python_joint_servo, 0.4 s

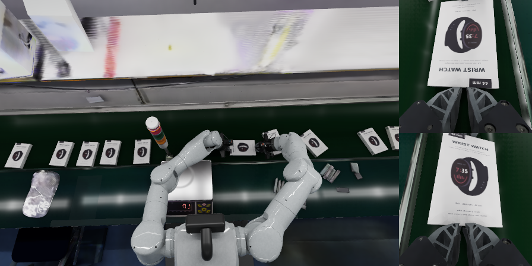R joints -166 48 103 -59 69 -36 40, 490 -347 32, 19 49 -85, 98 -3 20, 7. L joints 26 -91 -13 -50 -14 33 -49, 499 -170 30, 10 -50 -86, -99 0 -11, 6. Camera 50 6 1267, 41 0 -91, -3 -100 -2
right.servo_j([-2.901, 0.837, 1.796, -1.034, 1.210, -0.620, 0.704])
right.gripper.move(0.007)
left.servo_j([0.450, -1.583, -0.228, -0.876, -0.238, 0.581, -0.856])
left.gripper.move(0.006)

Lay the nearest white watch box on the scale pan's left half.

right.servo_j([-2.792, 0.842, 1.746, -1.137, 1.212, -0.601, 0.694])
left.servo_j([0.433, -1.530, -0.247, -0.985, -0.251, 0.631, -0.874])
